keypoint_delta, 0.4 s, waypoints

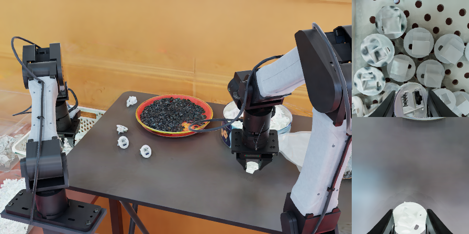R 179 601 792, 7 96 26, 99 -4 -11, 32. L -369 812 1187, 2 98 21, 99 1 -10, 31. Camera 648, 0 51 86, 100 0 0

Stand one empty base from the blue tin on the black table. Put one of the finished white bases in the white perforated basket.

R500500500510499499490500501 L497500503475499506529500500
